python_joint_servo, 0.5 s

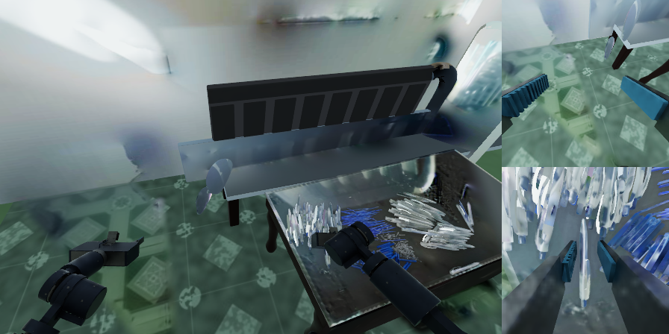R joints 125 -100 61 46 -4 -63 -145, 601 -304 25, 39 -2 -92, -5 -100 0, 26. L joints -78 -91 106 -101 21 43 -23, 577 411 92, 74 0 -67, -1 -100 0, 92. Torso joints 416. Base. Camera 150 1 846, 73 -1 -68, 0 -100 2
right.servo_j([2.185, -1.751, 1.060, 0.808, -0.072, -1.095, -2.525])
right.gripper.move(0.026)
left.servo_j([-1.359, -1.581, 1.856, -1.755, 0.364, 0.759, -0.399])
left.gripper.move(0.092)
torso.move(0.416)
base.move(0.000, 0.000, 0.000)

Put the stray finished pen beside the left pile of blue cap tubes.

right.servo_j([2.191, -1.754, 1.060, 0.769, -0.072, -1.063, -2.521])
